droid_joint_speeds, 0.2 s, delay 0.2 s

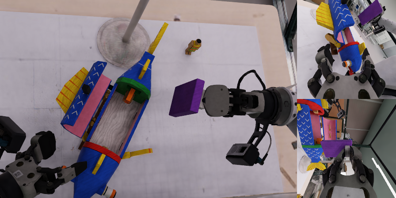R joints -77 -48 56 -82 -140 33 -67, 305 -89 265, 3 100 7, -16 -6 99, 14. L joints 95 -37 -42 -87 38 -35 27, 236 158 151, 51 -84 -20, -59 -51 63, 89. Camera 147 199 852, 26 -28 -92, -8 -96 27

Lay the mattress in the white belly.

[0.32, 0.02, -0.19, -0.32, -0.53, -0.40, -0.02, 1.00, 0.00, 0.00, 0.00, 0.00, 0.00, 0.00, 0.00, 0.26]
